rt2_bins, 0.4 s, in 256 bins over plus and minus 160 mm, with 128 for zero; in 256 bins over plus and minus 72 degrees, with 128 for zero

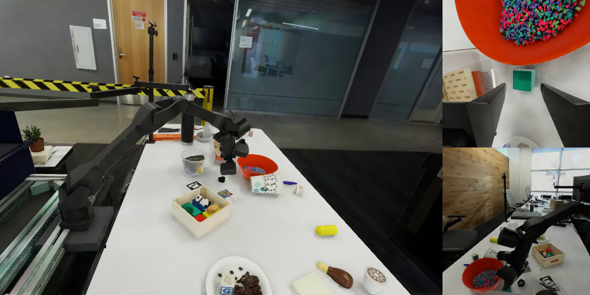R 482 294 46, 26 37 -89, -10 -91 -40, 48. Camera 276 -506 499, 18 89 -41, 98 -15 11

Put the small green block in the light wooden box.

0 129 130 120 128 128 128 200
